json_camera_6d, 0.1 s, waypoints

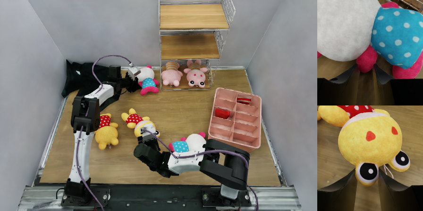R -57 167 893, -28 -50 82, 95 -27 16, 31. L -121 -122 1129, 72 -19 66, 59 67 -45, 20. Camera 907, -2 -54 -84
{"right": {"position": [-0.057, 0.167, 0.893], "rotation": [-0.145, -0.824, -0.548, 0.949, -0.273, 0.160], "gripper": 0.031}, "left": {"position": [-0.121, -0.122, 1.129], "rotation": [0.358, -0.716, -0.599, 0.590, 0.671, -0.449], "gripper": 0.020}}

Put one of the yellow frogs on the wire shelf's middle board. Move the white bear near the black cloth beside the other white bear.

{"right": {"position": [-0.028, 0.101, 0.840], "rotation": [-0.056, -0.792, -0.608, 0.988, -0.131, 0.079], "gripper": 0.021}, "left": {"position": [-0.122, -0.122, 1.129], "rotation": [0.365, -0.710, -0.603, 0.582, 0.679, -0.447], "gripper": 0.008}}
